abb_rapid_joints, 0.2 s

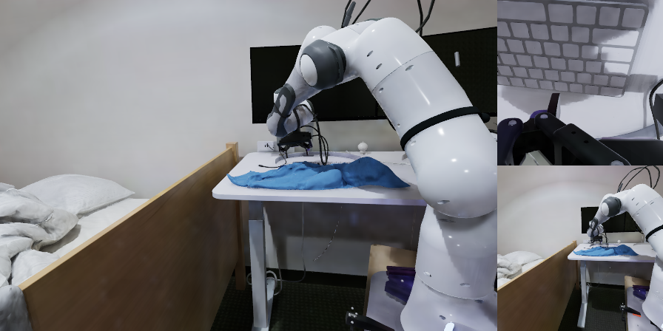R joints -18 35 -34 -95 -4 147 35, 596 493 47, 50 0 -86, -25 96 -15, 88. Camera -525 116 300, 84 48 -24, 49 -87 -5
MoveAbsJ [-17.7,35.1,-34.3,-94.6,-4.2,146.5,34.5], vmax, fine, tool0;
g_MoveTo 88.0;

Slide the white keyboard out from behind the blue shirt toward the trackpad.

MoveAbsJ [-18.3,36.5,-34.4,-94.0,-3.4,147.3,34.6], vmax, fine, tool0;
